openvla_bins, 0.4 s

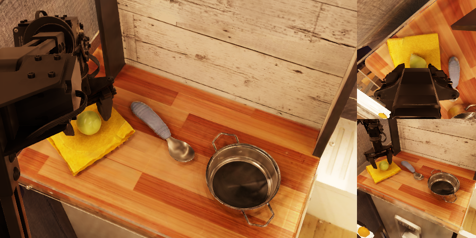R -131 -3 688, 1 60 80, 87 -40 29, 44. Camera 605, 0 -57 -82

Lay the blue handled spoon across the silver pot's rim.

177 114 117 117 100 118 231
